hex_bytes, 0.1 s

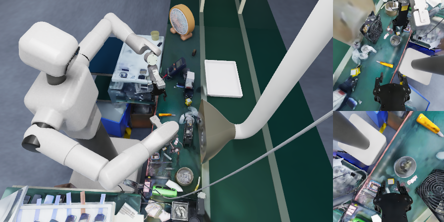R -12 1066 480, -9 98 16, 86 0 51, 41. L -42 974 746, 18 87 -47, -93 0 -37, 57. Camera 1099, 0 83 56, 100 0 0

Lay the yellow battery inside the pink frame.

7F580D80A8008008006CB8008008008008008002F2
